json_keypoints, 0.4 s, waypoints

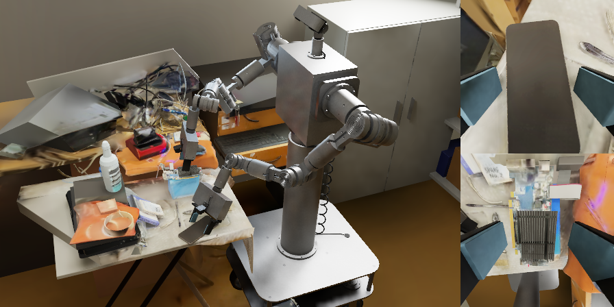R 482 -133 154, 20 -2 -98, -15 -99 -1, 71. L 495 108 22, 52 21 -83, 36 -93 -1, 82. Camera 872 1472 1322, -28 -77 -56, -94 34 0
{"right": {"points": [457.8, -129.8, 271.9, 488.5, -87.8, 154.6, 475.1, -177.4, 154.0]}, "left": {"points": [432.0, 83.7, 121.6, 512.8, 60.7, 22.0, 476.2, 155.9, 22.5]}}

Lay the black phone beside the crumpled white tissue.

{"right": {"points": [459.5, -131.4, 271.2, 489.6, -89.5, 153.8, 476.3, -178.9, 153.3]}, "left": {"points": [431.5, 84.1, 117.7, 512.8, 60.8, 18.4, 476.2, 156.1, 18.6]}}
